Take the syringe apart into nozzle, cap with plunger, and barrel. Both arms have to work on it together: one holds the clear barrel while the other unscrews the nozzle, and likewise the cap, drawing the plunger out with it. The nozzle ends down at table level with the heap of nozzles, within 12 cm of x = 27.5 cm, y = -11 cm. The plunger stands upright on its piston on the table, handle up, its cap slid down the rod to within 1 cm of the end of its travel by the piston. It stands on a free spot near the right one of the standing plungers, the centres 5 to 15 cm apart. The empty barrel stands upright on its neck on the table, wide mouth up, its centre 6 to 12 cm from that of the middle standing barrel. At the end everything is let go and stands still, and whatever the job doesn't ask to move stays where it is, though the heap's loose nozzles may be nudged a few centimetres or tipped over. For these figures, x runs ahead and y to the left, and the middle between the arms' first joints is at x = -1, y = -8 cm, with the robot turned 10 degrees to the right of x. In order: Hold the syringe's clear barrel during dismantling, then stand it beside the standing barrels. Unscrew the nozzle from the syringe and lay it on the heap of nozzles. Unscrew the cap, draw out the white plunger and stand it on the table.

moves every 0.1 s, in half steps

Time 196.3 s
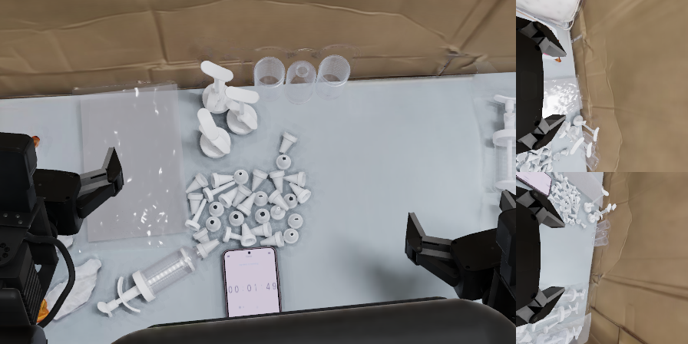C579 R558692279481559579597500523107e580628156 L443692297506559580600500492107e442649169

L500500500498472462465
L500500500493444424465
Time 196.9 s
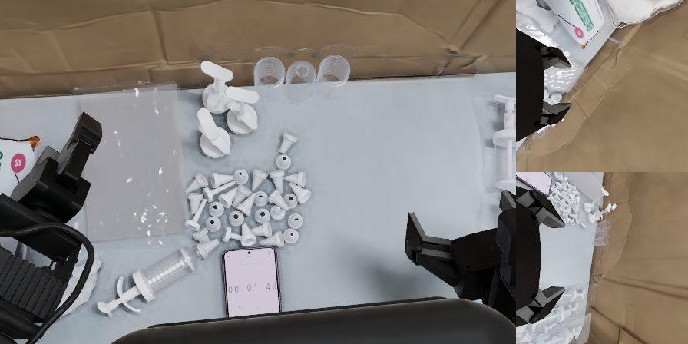C579 R558692279481559579597500523107e580628156 L444690299507557582562433541072e449650169

L490516492485420391500e495490484
L496518490485424395500e497492486
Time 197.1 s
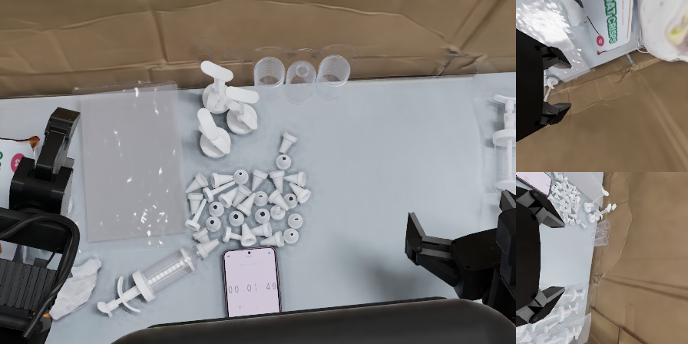C579 R558692279481559579597500523107e580628156 L442690298506558581517419556072e449649168

L517526469479454437500
L530530453473482473500
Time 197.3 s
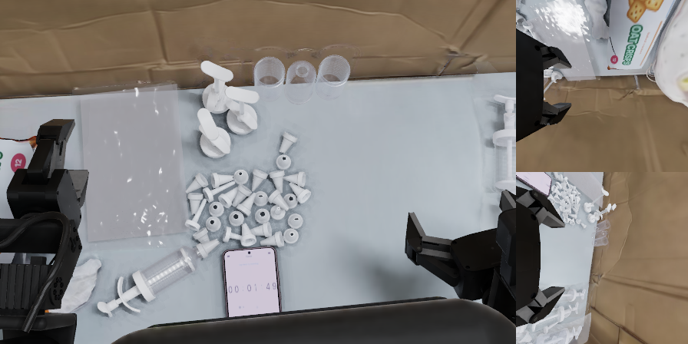C579 R558692279481559579597500523107e580628156 L444694294507564577494424564072e450648166

L532522451473488481500e501488480
L532522449473488483500e495488482
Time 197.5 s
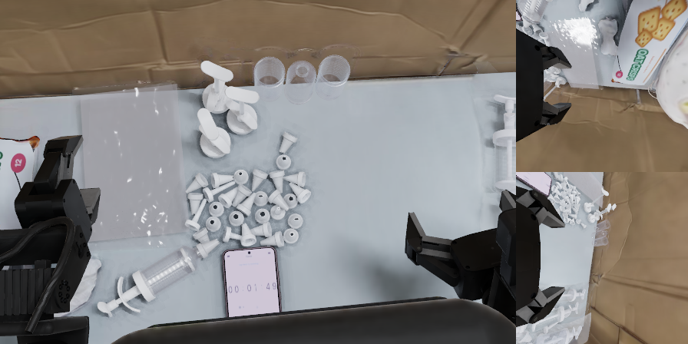C579 R558692279481559579597500523107e580628156 L446696289507571570486431571072e451647165

L534520449473490483500
L532520449473490483500
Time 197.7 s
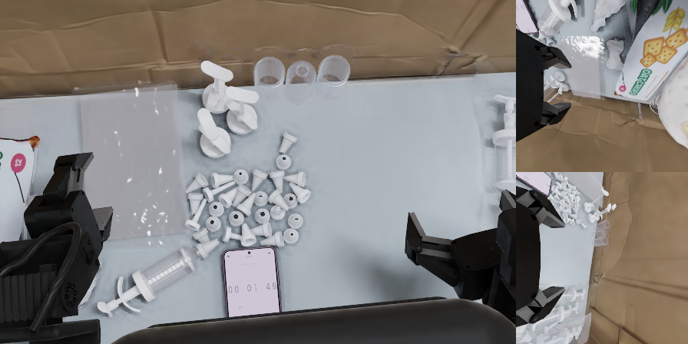C579 R558692279481559579597500523107e580628156 L449699284509578562479440577072e451646163

L530520451475488483500e500494490
L532520451473488483500e494496494
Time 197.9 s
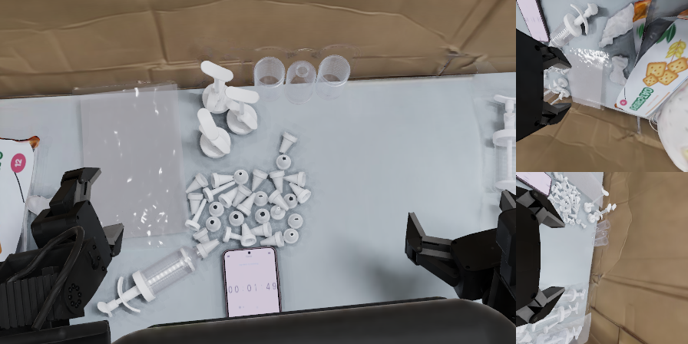C579 R558692279481559579597500523107e580628156 L452701278511583555471450582072e452645162

L534520451473490483500
L532518453475490481500
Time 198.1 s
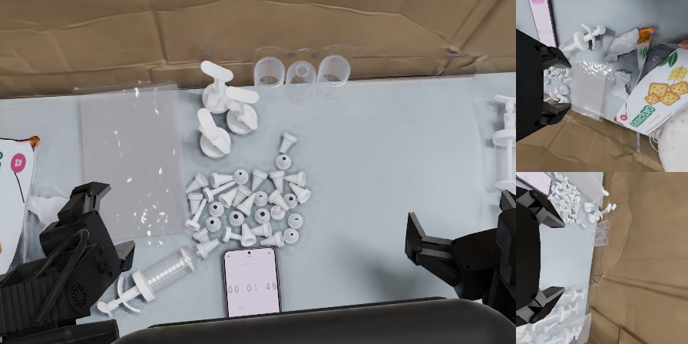C579 R558692279481559579597500523107e580628156 L455704273515587547466460585072e452645162

L532522451473488481500e498500500
L530522451473488483500e492502502
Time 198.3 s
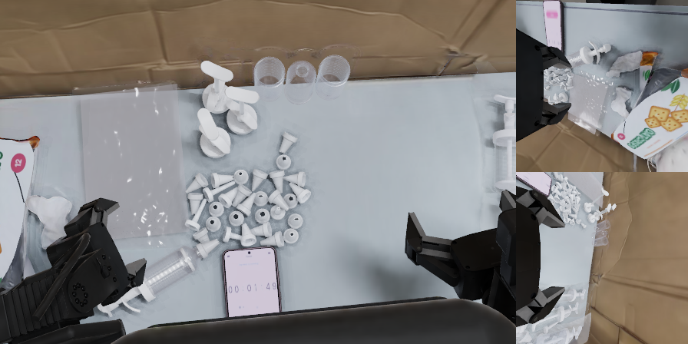C579 R558692279481559579597500523107e580628156 L458706267519591538459472587072e453645162

L519510475486494491500
L517508479488494491500
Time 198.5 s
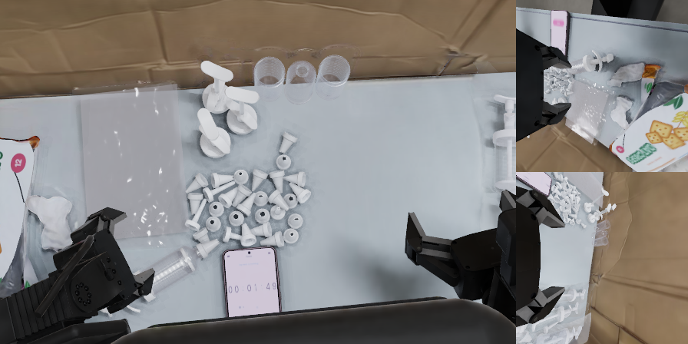C579 R558692279481559579597500523107e580628156 L460707265521591535457477587072e452645162

L517512471482492489500e480506507
L519512471482492489500e468506509
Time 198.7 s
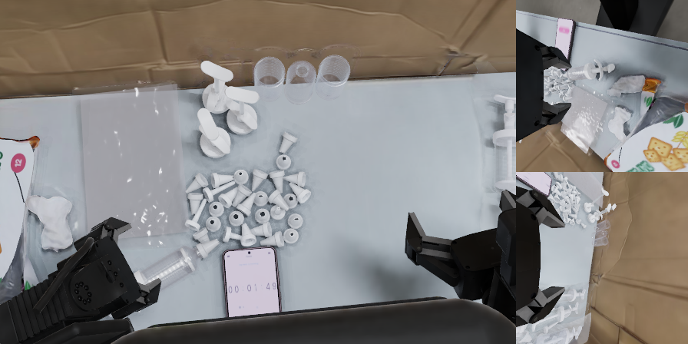C579 R558692279481559579597500523107e580628156 L462709261524593528452486586072e451646162

L511506486492500496500
L510506490494500496500
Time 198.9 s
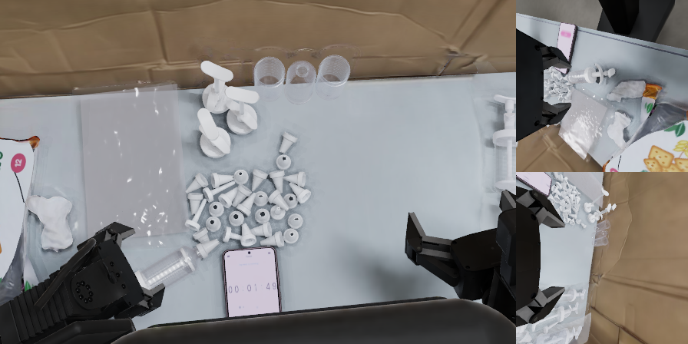C579 R558692279481559579597500523107e580628156 L463709260525593526452489587072e449646163

L509508486490496496500e472506509
L511508484490496496500e461506512
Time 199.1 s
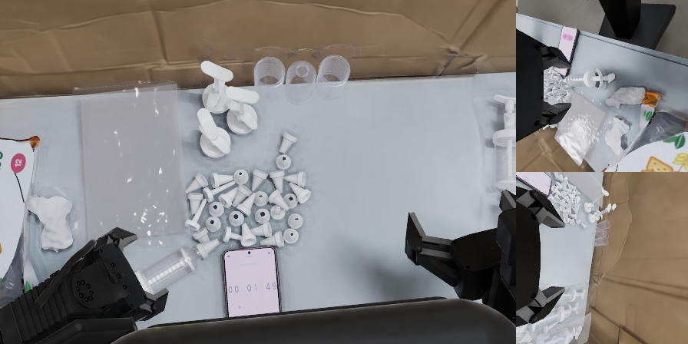C579 R558692279481559579597500523107e580628156 L464710258526594523449493586072e447646164

L508504490494500496500
L508504490494498496500
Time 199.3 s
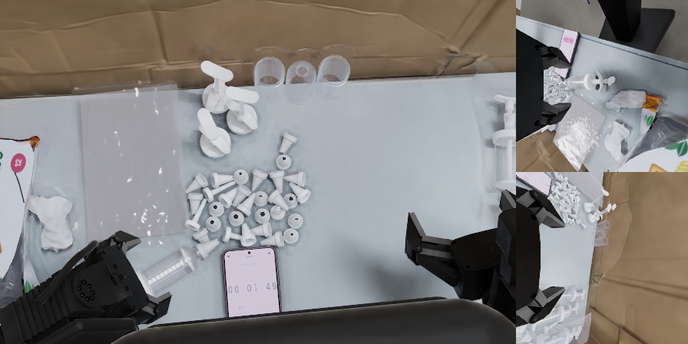C579 R558692279481559579597500523107e580628156 L465711257528594521449496586072e444647164

L507506488494496496500e470504511
L507506488492498496500e459504514
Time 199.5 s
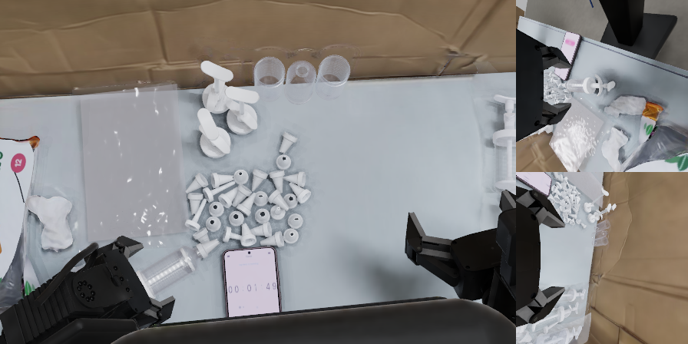C579 R558692279481559579597500523107e580628156 L466711255529594519447500585072e442647165

L502502494
hold
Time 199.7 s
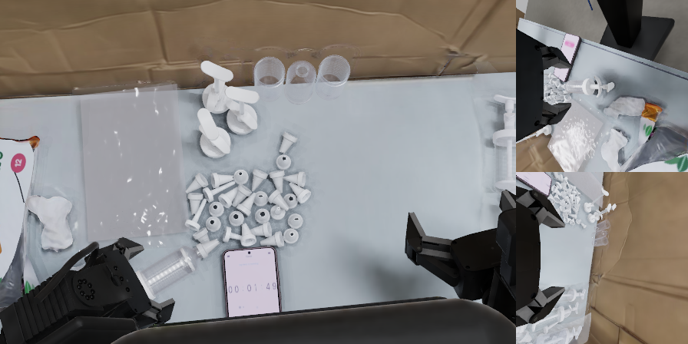C579 R558692279481559579597500523107e580628156 L466712255530594517448501585072e440647166

Le488500505
Le488500505
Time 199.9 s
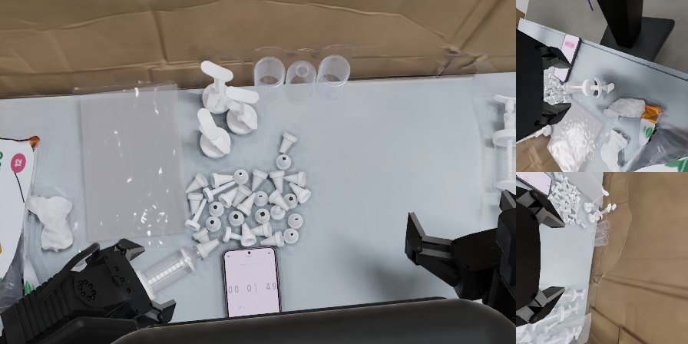C579 R558692279481559579597500523107e580628156 L466712255530594517448501585072e439647166

L498498504
hold
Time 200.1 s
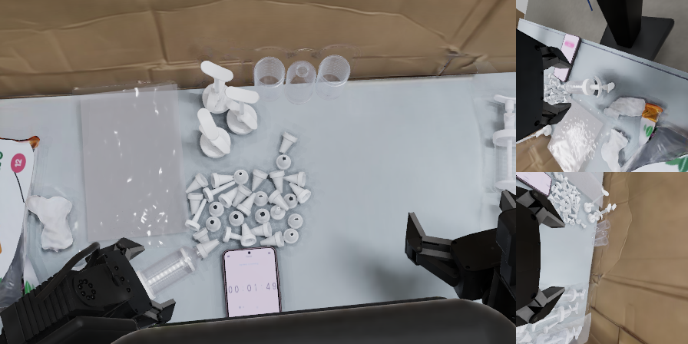C579 R558692279481559579597500523107e580628156 L466712255530594517448501585072e438647167

hold
hold
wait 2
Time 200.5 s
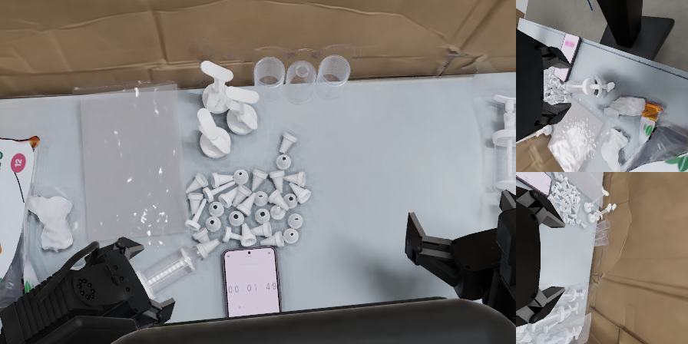C579 R558692279481559579597500523107e580628156 L466712255530594517448501585072e438647167

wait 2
L510524506
L515544513
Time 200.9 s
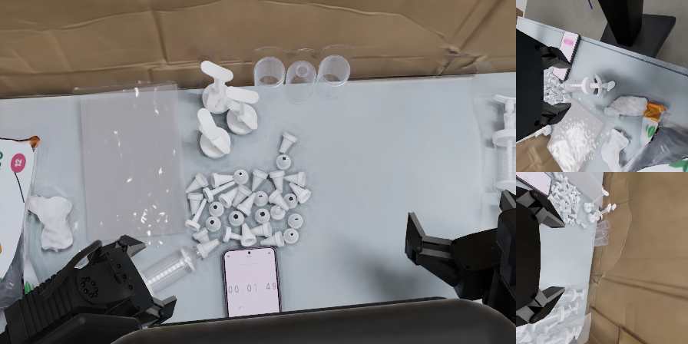C579 R558692279481559579597500523107e580628156 L467714256529594518448500585072e439648168

L515546513
L512536511e477510525
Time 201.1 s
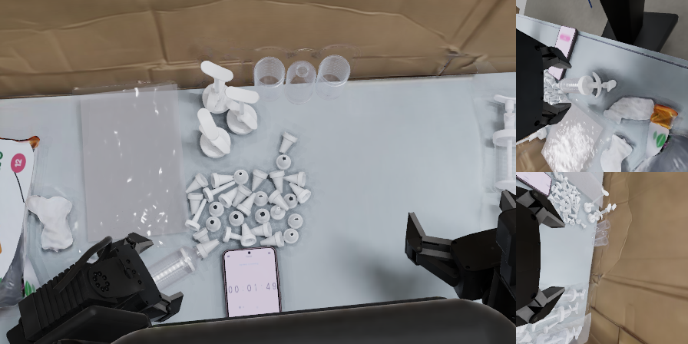C579 R558692279481559579597500523107e580628156 L468719257530594518448501585072e439649170

L510530506e469508525
L504526504
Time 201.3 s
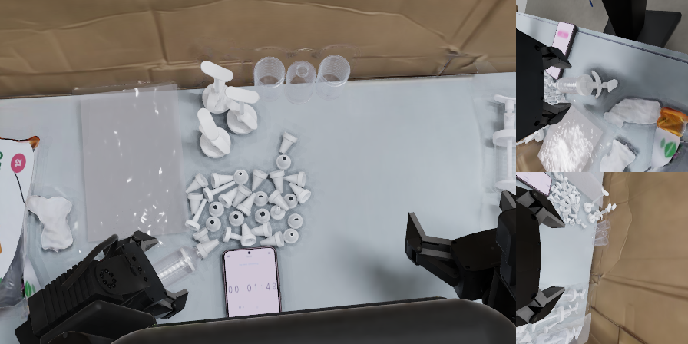C579 R558692279481559579597500523107e580628156 L469721258530594518448500585072e436650172

L506522502
L504514500
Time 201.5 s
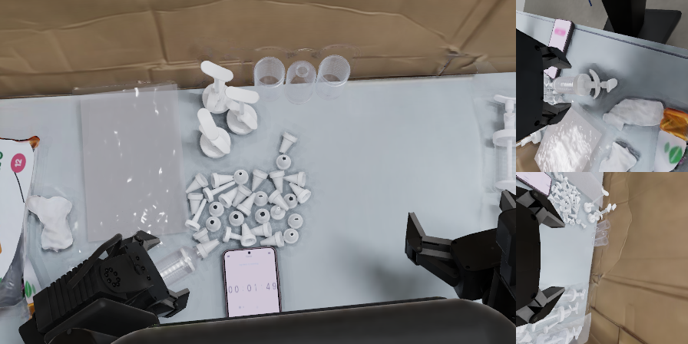C579 R558692279481559579597500523107e580628156 L469723258529594518448500585072e436650173

L506512502e481502513
L506514502e479502515
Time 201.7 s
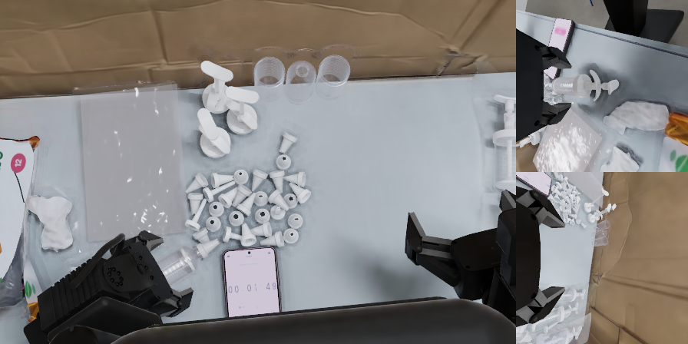C579 R558692279481559579597500523107e580628156 L470724259530594518448501585072e435650174

L502516502
L504516500
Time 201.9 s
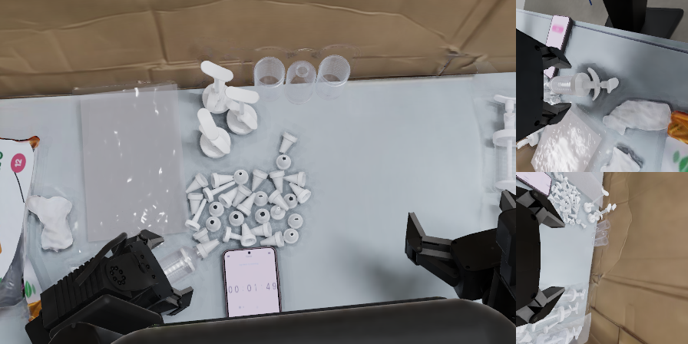C579 R558692279481559579597500523107e580628156 L470726259529594518448500585072e434651175

L504514500
L504508500500500500460e490502510
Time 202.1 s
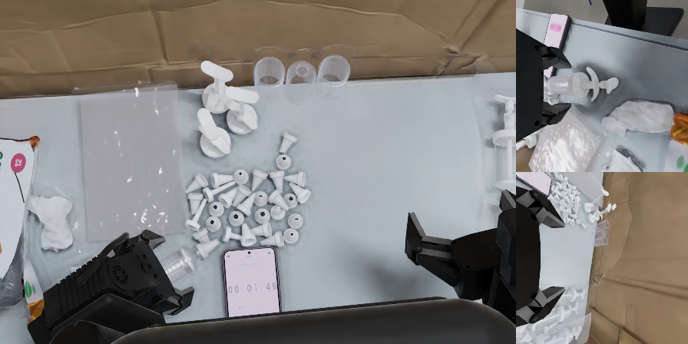C579 R558692279481559579597500523107e580628156 L471727259530594518448500585066e434651175

L502504500500500500460e490500508
L498500500500500500460
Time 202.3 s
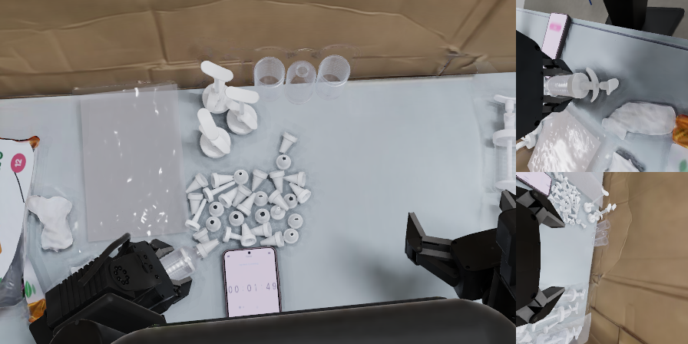C579 R558692279481559579597500523107e580628156 L471727259530594518448500585041e433651176

L500500500500500500460
L500500500500500500460
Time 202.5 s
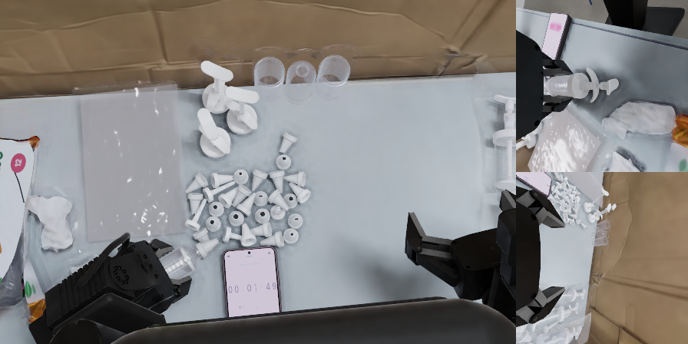C579 R558692279481559579597500523107e580628156 L471727259530594518448500585041e433651176

L500500500500500500460
L500500500500500500460
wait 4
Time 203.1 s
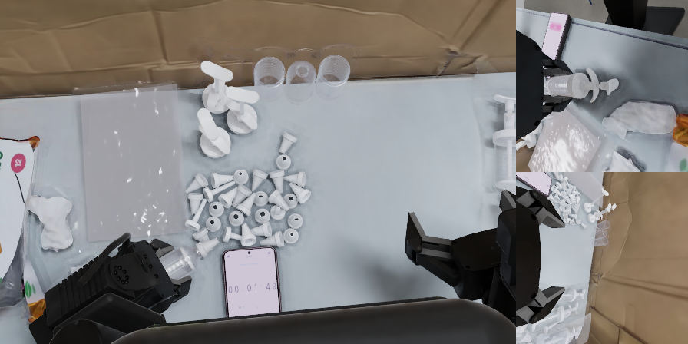C579 R558692279481559579597500523107e580628156 L471727259530594518448500585041e433651176

R482498497496496508460 L500470500502504498490
R466494495491492518460 L500440500506510496490
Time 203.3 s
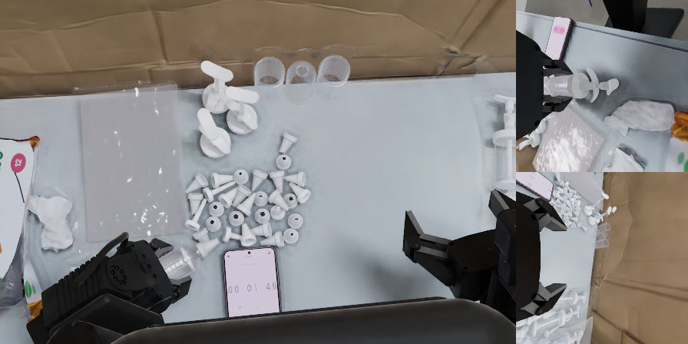C579 R555692278477560577597505525089e581629157 L471723259531593518449500586041e432650175

R462488498493490520460e543502518 L500432502508512496490
R460488500493488522463e555504524 L508434506510518494490
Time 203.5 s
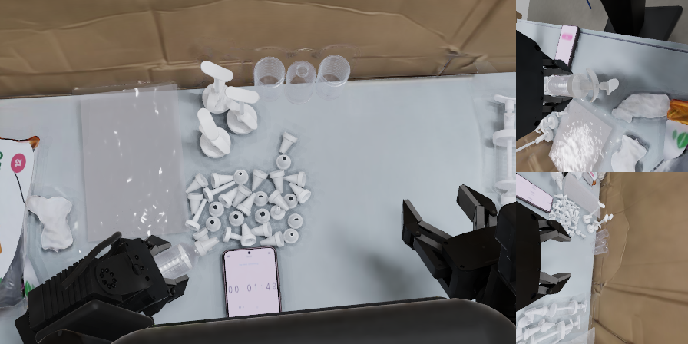C579 R551691278469560574595514528060e584629158 L471716260534592520454498589041e428649174

R452490496489484524476 L513432515514522493490
R468490501493490516487 L510452510510516494490
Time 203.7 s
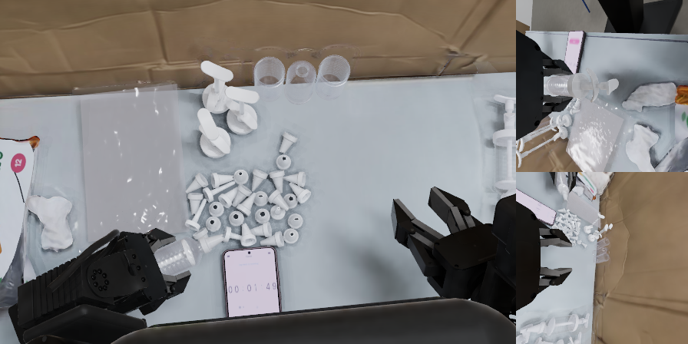C579 R546691277461560570592523532044e587630160 L473710261537590521460495592041e425648174

R466488503493490518500e529508521 L511466515512518495490
R450488496489488526500e535512530 L521468523516526493490
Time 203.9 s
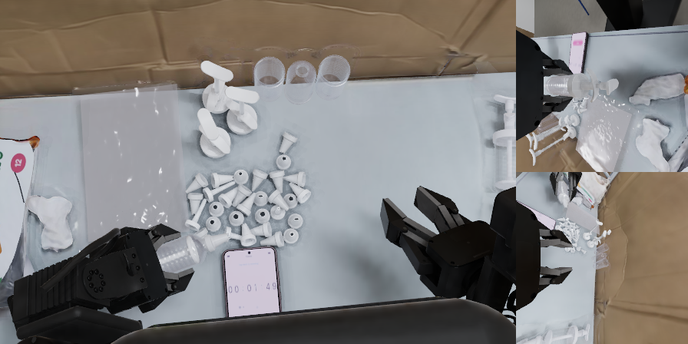C579 R541689277453559566588532534042e589631162 L475707262542588522467492594041e423647175

R448488496489486526500 L521468531518528493490
R444488496489484528500 L522472535518528491490
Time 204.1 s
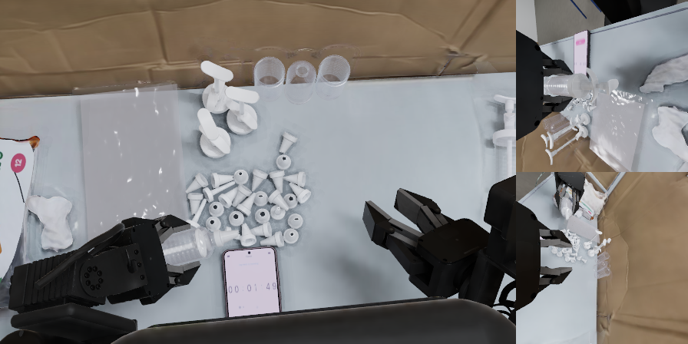C579 R535688275444556560583543537042e591633165 L478703265547585523477487596041e420647177

R446488498489484528500 L522476537518528491490
R446488500487486527500 L518478537518528493490
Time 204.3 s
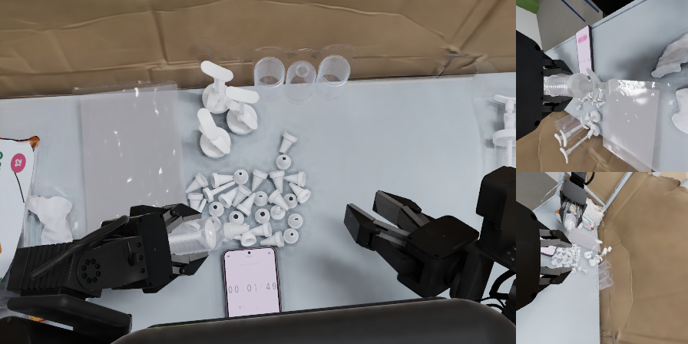C579 R529687274435553554575553539042e591636168 L481701269553582523487481597041e417646179

R446488498487486527500e512526541 L520478537520528493490
R446488500489486530500e514524543 L520478537520528493490e485502531
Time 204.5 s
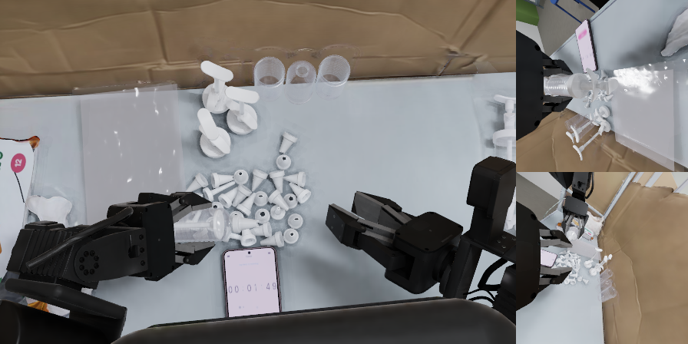C579 R523686274427548548567563540042e592638172 L484698272558578523497474597041e415646183

R450492496489486526500 L519480533516526493490e489504532
R456492498491488522500 L515484529512520493490
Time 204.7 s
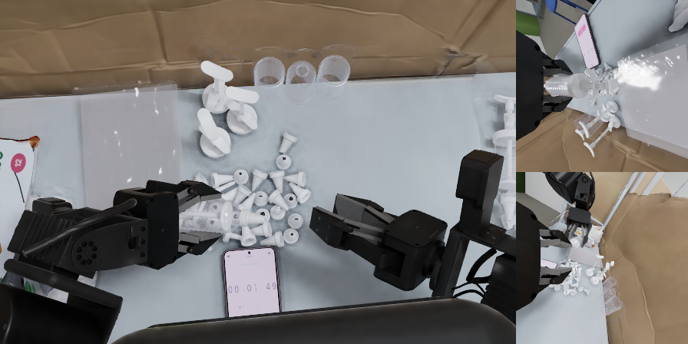C579 R518685273420543543559570540042e592641175 L487696275563575521504469595041e414647186

R464492500493490518500 L511488525512516495490
R480496501496496510500 L503494516508508498490
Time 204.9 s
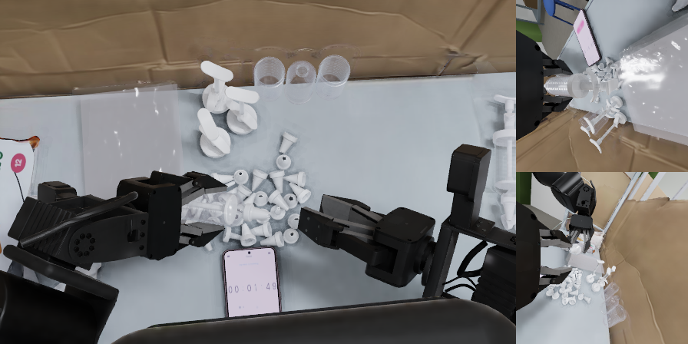C579 R515684273417539539554574540042e592642178 L488695277565573521508465593041e413647188

R484496501498496508500 L503494512504506498490
R480496497496496510500e509506516 L508492510504510498490
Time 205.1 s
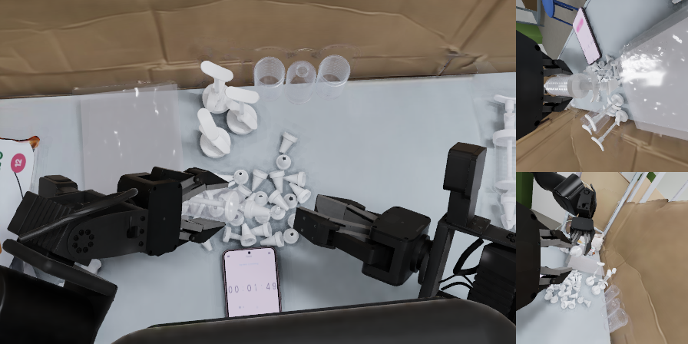C579 R513684273415537538551576540042e592643179 L488694278566572520511464593041e413647189

R482496499496496510500e511506519 L508494510506510498490
R486500497496496506500 L506496510506508498490
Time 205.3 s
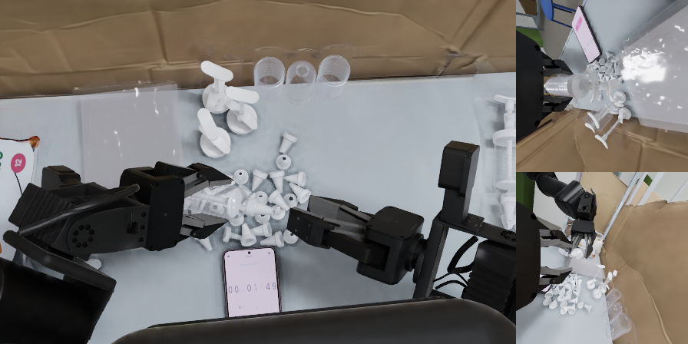C579 R511684273413535536548579539042e593643180 L489693279567571520514462591041e412647191

R486498499498496506500 L506496508504506498490
R486498499498496508500 L506494508504506498490
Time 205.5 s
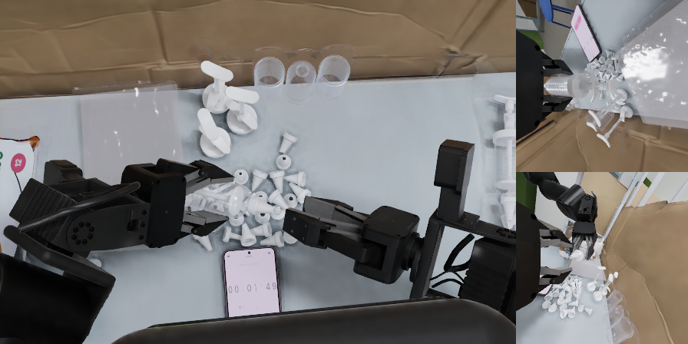C579 R510683272412533534546580539042e592644181 L490693279568570519515460591041e412647192

R486498499498496508500 L506494508504506498490
R488498499498498506500 L504498508502506498490
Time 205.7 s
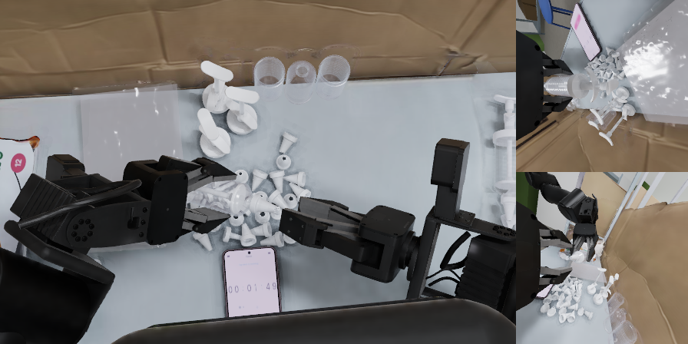C579 R509683272411531533543581539042e592645182 L491692280569570519517459590041e412648193

R494498502 L502500504
Re508500506
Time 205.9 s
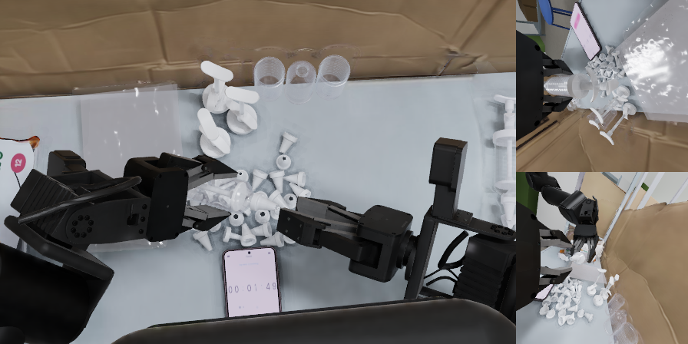C579 R508683272411531533542582539042e592645182 L491692281570569518517459589041e412648194

Re508500506
hold
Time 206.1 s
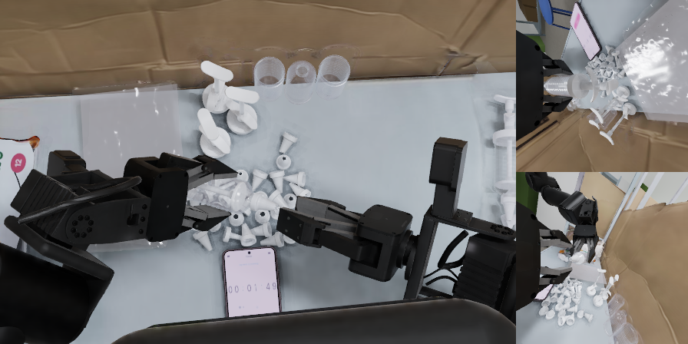C579 R508683272411531533542582539042e593645183 L491692280570569518518459589041e412648194

hold
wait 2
R480508507
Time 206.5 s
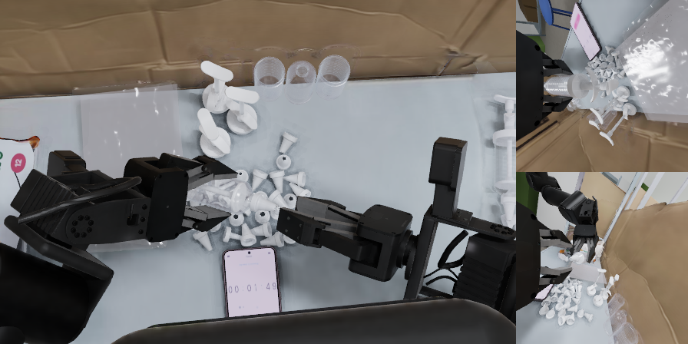C579 R508684273411531533543582539042e592645183 L491692280570569518518459590041e411648194

R465514513500498500500
R463510512
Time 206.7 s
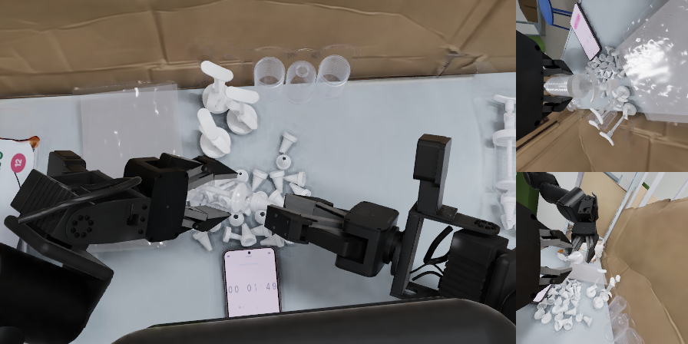C579 R504685274411531532542582539042e590647185 L491692280570569518518459590041e411648194

R471508513
R476508509
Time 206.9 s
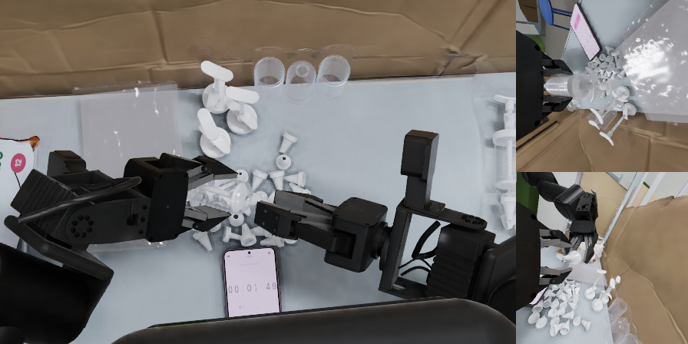C579 R502686275410531532542582539042e589648187 L491692280570569518518459590041e411648194

R480508509e501508520
R486504505e509504516
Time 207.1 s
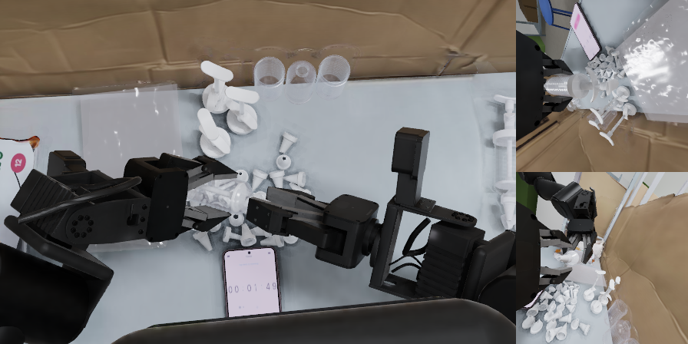C579 R500686276410530532542582539042e589649188 L491692280570569518518459590041e411648194

R492504502
R494504502498498498500
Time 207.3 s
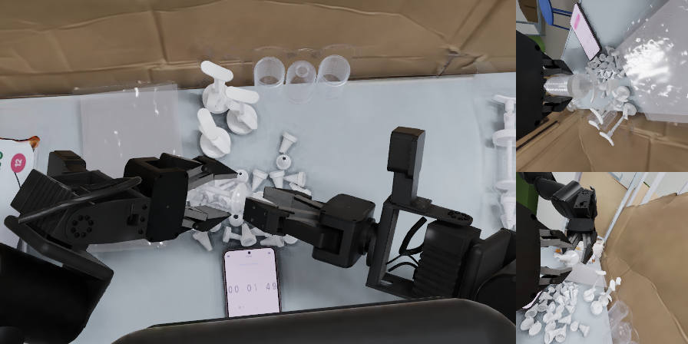C579 R499687276410531532542582539042e589649189 L491692280570569518518459590041e411648194

R498502502498500498460
R498500502500500500460
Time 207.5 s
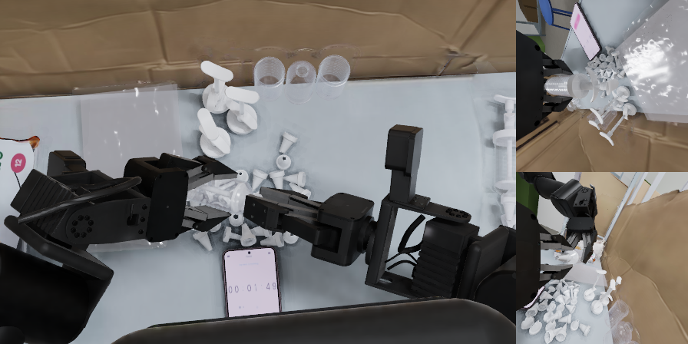C579 R499687276411532532543582539025e589649190 L491692280570569518518459590041e411648194

R498500500500500500471
R498498498500500500480
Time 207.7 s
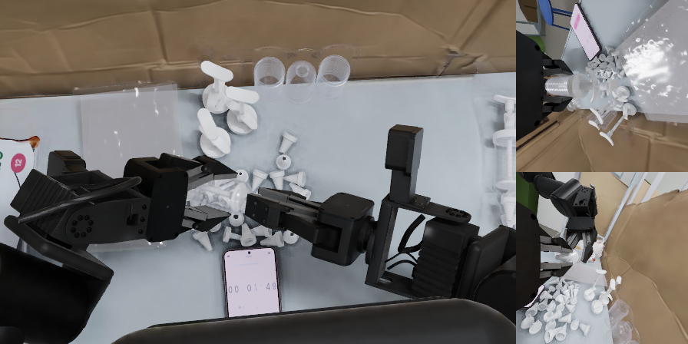C579 R499687276411532532543582539021e589649190 L491692280570569518518459590041e411648194

R498498498500500500480
R498498498500500502480
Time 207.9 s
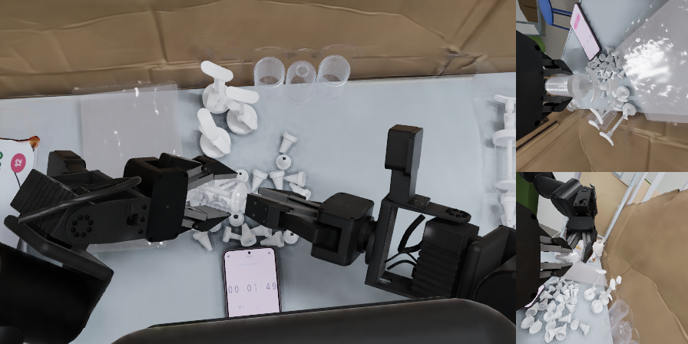C579 R499687276411532532543582539021e589649190 L491692280570569518518459590041e411648194

R500498498543484488490
R500498498583470472490
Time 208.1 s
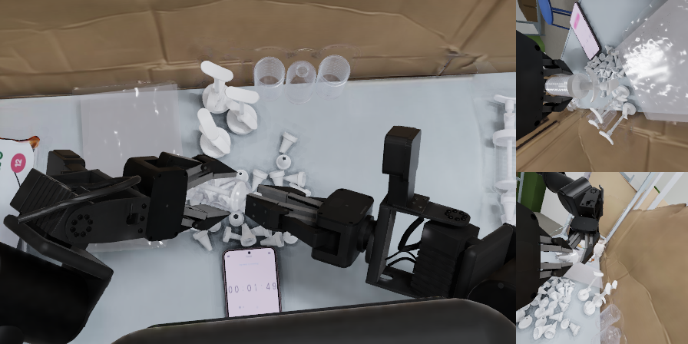C579 R499687277410531532544568558021e593648191 L491692281570569518518459589041e411648194

R500498494596464464490
R500498494596464466490
